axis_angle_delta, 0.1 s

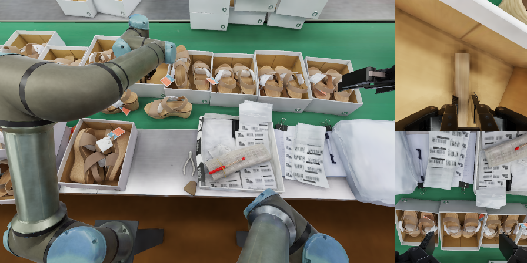R 373 -376 406, 46 0 -89, 2 100 1, 87. L 737 310 19, -8 21 -97, -34 91 23, 20. Camera 68 -3 757, 46 2 -89, 3 -100 -1

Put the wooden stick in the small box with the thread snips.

left position: 0.0 0.0 0.0; gripper: 3.3
